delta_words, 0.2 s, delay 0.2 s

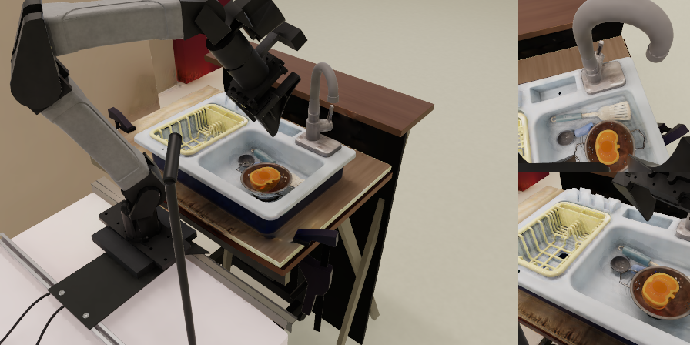R 5 475 777, 49 82 31, 55 -1 -84, 61. Camera 653, 0 60 80, 100 0 0

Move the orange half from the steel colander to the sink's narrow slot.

R left 11 down 50 near 22 tipnear 3 tipleft 6 close 1
